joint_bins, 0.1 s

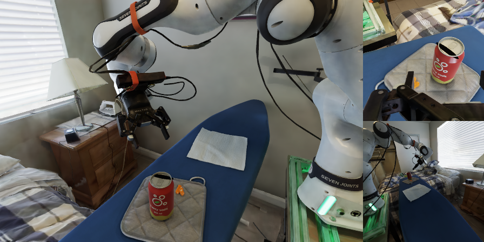R joints 37 36 -34 -87 45 70 26, 478 247 160, -68 41 -61, 49 87 4, 87. Camera 209 596 434, 41 -80 -43, -89 -46 -1

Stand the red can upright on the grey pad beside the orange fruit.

128 128 128 127 128 129 127 255
